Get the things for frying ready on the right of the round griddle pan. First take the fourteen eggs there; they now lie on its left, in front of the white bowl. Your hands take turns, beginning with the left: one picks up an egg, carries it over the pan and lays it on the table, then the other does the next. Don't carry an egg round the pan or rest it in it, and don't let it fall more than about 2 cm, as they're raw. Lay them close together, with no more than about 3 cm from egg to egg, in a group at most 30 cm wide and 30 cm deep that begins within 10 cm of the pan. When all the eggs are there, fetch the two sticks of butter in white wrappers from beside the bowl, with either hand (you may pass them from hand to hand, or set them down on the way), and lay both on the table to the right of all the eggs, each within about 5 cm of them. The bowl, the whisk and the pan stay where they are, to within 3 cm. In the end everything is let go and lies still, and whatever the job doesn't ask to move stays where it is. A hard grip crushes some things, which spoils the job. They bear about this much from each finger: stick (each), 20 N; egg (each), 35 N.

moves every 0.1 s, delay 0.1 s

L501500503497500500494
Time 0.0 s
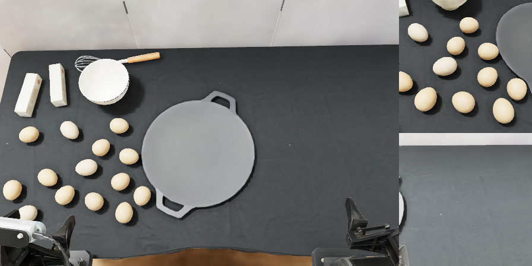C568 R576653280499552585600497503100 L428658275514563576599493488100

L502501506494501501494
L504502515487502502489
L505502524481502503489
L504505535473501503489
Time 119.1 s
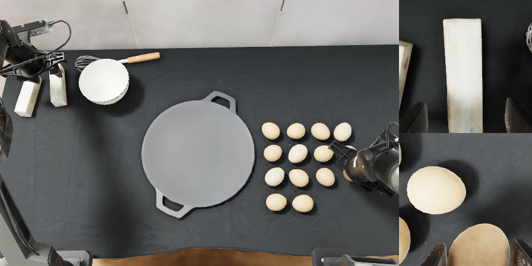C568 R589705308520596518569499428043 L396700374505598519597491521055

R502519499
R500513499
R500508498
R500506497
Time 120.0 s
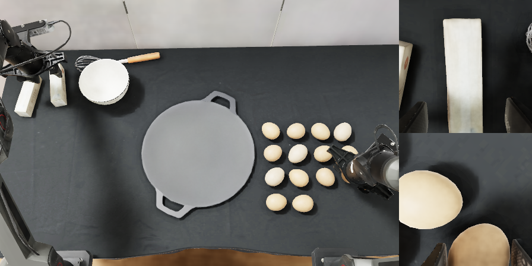C568 R590710308520596518569499427043 L396700374505598519597491521055

R500502497
R501501498
hold
hold
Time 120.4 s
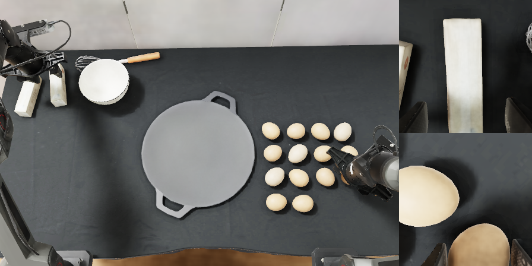C568 R590711308520596517569499427043 L396700374505598519597491521055

hold
hold
R500495501501500500514 L500506503501500500500
R501490503501500500510 L500511506
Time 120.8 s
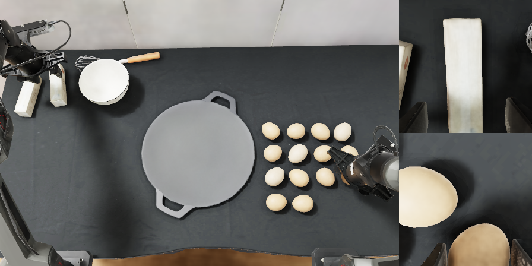C568 R590711308520596517569499427045 L396700374505598519597491521055

R500476502502500500500 L502522506
R500463502503500500500 L503530506
R493460502508496499500 L503530505501501500500
R486463500513493499500 L503528503
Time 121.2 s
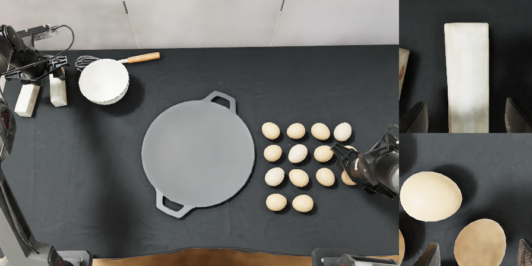C568 R590704308520596521569501428053 L395707376505598519597491521055

R465471501514483500500 L504520502
R447478500513474501500 L504514502
R429486502509467502500 L504507501501501500495
R420490503507463502500 L505504501501501500495
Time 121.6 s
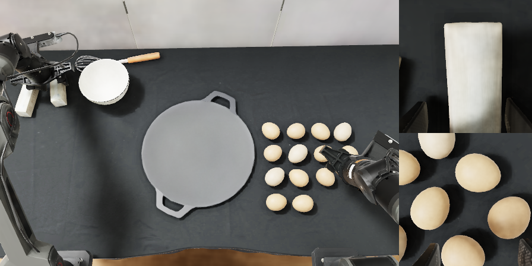C568 R578695308513592537582510444053 L395713376505598518597491521054

R415494503505463502500 L503501501501500500494
R414496503503464501500 L502499502501499500494
R413497505502467501500 L501499502501499500494
R412496506502469502500 L502499501501499500494
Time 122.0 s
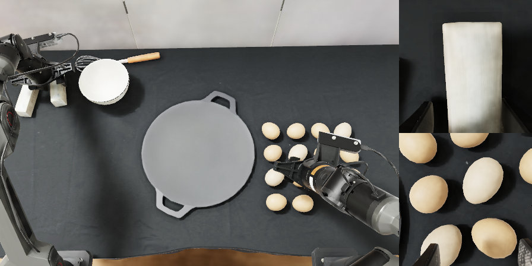C568 R551694307495591542598513484053 L395714376505598518597491521046

R411496505503473503500 L502499502501500500494
R411496504503476504500 L502499501501500500494
R410497503504479505500 L501498501501500500494
R410497503504482505500 L501499501501500500494
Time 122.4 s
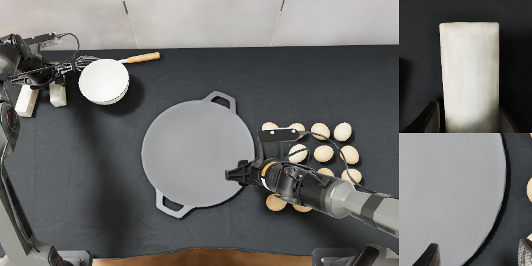C568 R523695308481590539598515515053 L396714376505598518597491521037

R411497502504484506500 L501498501501500500494
R413497502504486507500 L500498501501500500495
R423497501504489507500
R433498501504491506500
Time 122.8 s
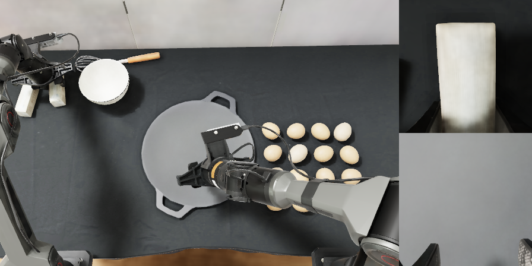C568 R496696309469587538593519532053 L396714376505598519597491521033

R452498501503494505500 L501490501501500500507
R467499500502496504500 L502482502
R481497500501498502500 L502466502502500500500
R488496500 L502453501502499501500
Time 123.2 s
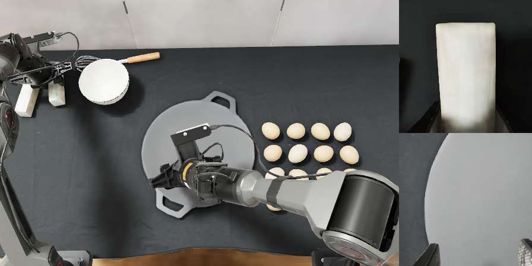C568 R482698309464585538590521538053 L396712376505598519597491521033

R492495499 L506448495503495501500
R495495499 L510448488504492501500
R495495499 L524462470501490501500
R495495499 L535475455498488501500
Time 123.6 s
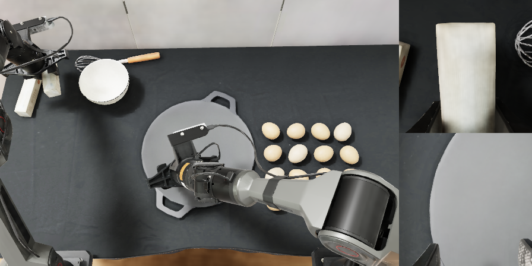C568 R480697309463585538590522538053 L399696374503597523596490527033

R496496499 L545488445496486502500
R498498499 L549495442497485502500
L550498441499486503500
L550499441501487503500
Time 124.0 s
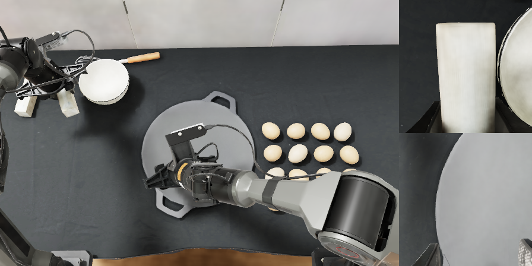C568 R479697309463585538589522539053 L415691354499598518591494541033

L550499442504490502500
L550499443505492500500
L548504445505497500500
L547508446504500499500
